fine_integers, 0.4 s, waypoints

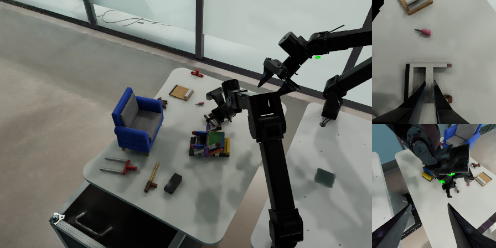R 233 -178 188, 40 65 -65, 85 -52 -1, 74. L 388 -123 17, 43 -27 -86, -51 -86 1, 14. Camera 58 757 1024, 32 -58 -75, -88 -48 0
23288,-17761,18821,-22041,-12318,-10191,7389,38804,-12320,1655,27948,-7561,7601,1376

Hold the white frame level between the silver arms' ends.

23276,-17753,18804,-22046,-12311,-10186,7386,38714,-12210,1436,27925,-7711,7592,3012
